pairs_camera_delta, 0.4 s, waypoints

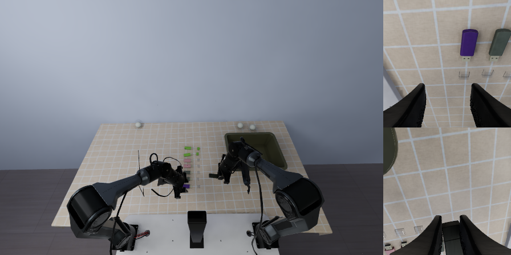R 142 237 782, -21 70 69, -7 69 -72, 19. L -30 286 772, 40 58 71, 3 -78 62, 41. Camera 866, -1 -62 -78

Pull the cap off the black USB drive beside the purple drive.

R: position x=-65 y=+41 z=+4 rotation rx=-0.7 ry=-5.1 rz=+0.0 grip=-19 | L: position x=+0 y=+0 z=+0 rotation rx=+0.0 ry=+0.0 rz=-0.1 grip=+1
